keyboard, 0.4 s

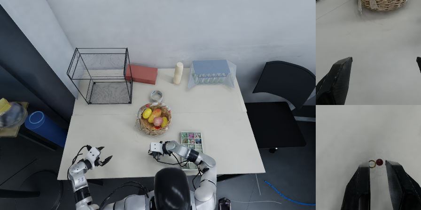R -31 1002 233, -77 63 -3, -2 2 100, 15. L -257 912 215, 58 50 64, 74 -1 -67, 63. Camera 1056, 1 88 48, 100 -1 0

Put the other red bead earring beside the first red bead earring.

R> d58 w12 l2 x15
